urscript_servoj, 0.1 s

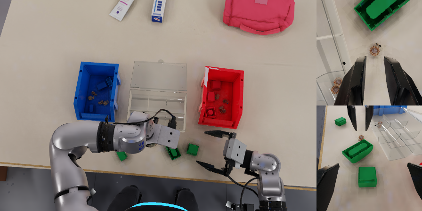R joints -7 -48 -1 -6 28 4 74, 224 -111 67, 18 93 -31, 98 -18 2, 82. L joints -81 39 -71 -22 -19 76 -55, 232 39 37, -2 -17 -98, -99 12 0, 21. Camera 112 6 767, 30 4 -95, 13 -99 0
servoj([-0.1279, -0.8337, -0.0187, -0.1020, 0.4932, 0.0735, 1.2984]) # right
rq_move(0) # right
servoj([-1.4217, 0.6865, -1.2341, -0.3843, -0.3309, 1.3209, -0.9604]) # left
rq_move(189) # left

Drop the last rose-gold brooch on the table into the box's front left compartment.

servoj([-1.4163, 0.6830, -1.2398, -0.3876, -0.3311, 1.3231, -0.9597]) # left
rq_move(191) # left
